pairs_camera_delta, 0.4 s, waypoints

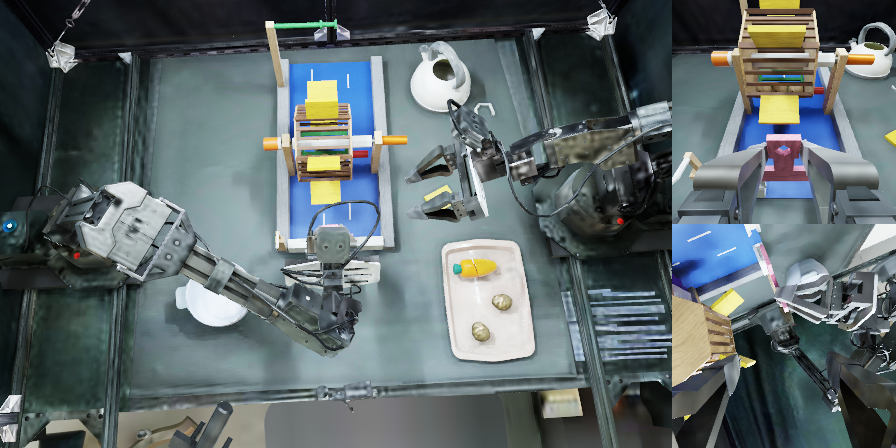R 122 -45 820, -90 27 35, -3 76 -65, 64. L -10 13 894, -3 -71 70, 100 -4 0, 27. Camera 970, -1 -32 -95

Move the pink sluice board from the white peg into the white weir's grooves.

R: position x=+0 y=+0 z=+0 rotation rx=+0.1 ry=+0.0 rz=+0.0 | L: position x=+5 y=+0 z=+1 rotation rx=+0.1 ry=+0.3 rz=+0.2 grip=-11
